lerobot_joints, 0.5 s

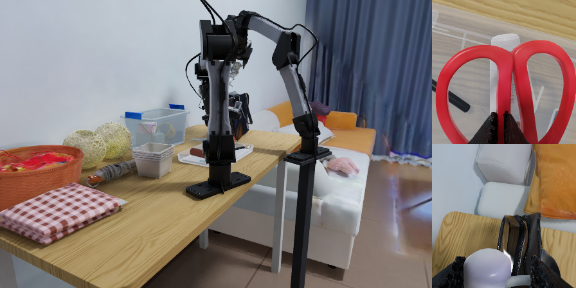R joints 1 115 140 -82 28 54, 448 -303 328, 48 -47 -74, -83 -53 -20, 44. L joints -34 93 66 -70 13 113, 188 59 85, -22 -12 -97, -55 84 2, 7. Camera -598 780 349, 72 -64 -26, -67 -75 0
{"right_j1.pos": 0.6, "right_j2.pos": 114.5, "right_j3.pos": 139.8, "right_j4.pos": -82.3, "right_j5.pos": 28.4, "right_j6.pos": 53.6, "right_grip.pos": 47, "left_j1.pos": -33.6, "left_j2.pos": 93.1, "left_j3.pos": 66.0, "left_j4.pos": -69.5, "left_j5.pos": 13.1, "left_j6.pos": 113.1, "left_grip.pos": 7}

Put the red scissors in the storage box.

{"right_j1.pos": 4.2, "right_j2.pos": 120.8, "right_j3.pos": 144.1, "right_j4.pos": -74.2, "right_j5.pos": 54.1, "right_j6.pos": 47.6, "right_grip.pos": 0, "left_j1.pos": -33.0, "left_j2.pos": 90.4, "left_j3.pos": 68.1, "left_j4.pos": -75.0, "left_j5.pos": 14.5, "left_j6.pos": 113.9, "left_grip.pos": 0}
